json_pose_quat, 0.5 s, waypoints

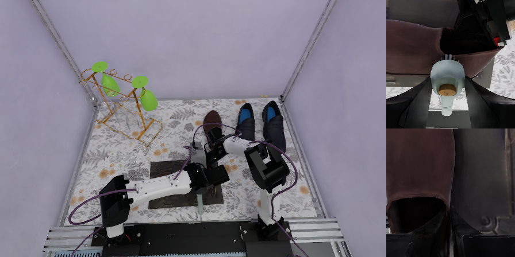R 249 -42 42, -28 75 -59, 82 -13 -55, 5. L 187 -32 120, 57 2 -82, 9 -100 3, 43. Camera -123 -7 973, 56 -1 -83, -2 -100 0
{"right": {"position": [0.249, -0.042, 0.042], "rotation": [0.438, -0.744, -0.493, -0.103], "gripper": 0.005}, "left": {"position": [0.187, -0.032, 0.120], "rotation": [0.002, 0.953, 0.046, 0.301], "gripper": 0.043}}

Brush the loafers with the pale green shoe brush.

{"right": {"position": [0.252, -0.043, 0.041], "rotation": [0.433, -0.745, -0.495, -0.110], "gripper": 0.000}, "left": {"position": [0.200, 0.050, 0.120], "rotation": [-0.026, 0.971, 0.023, 0.237], "gripper": 0.000}}
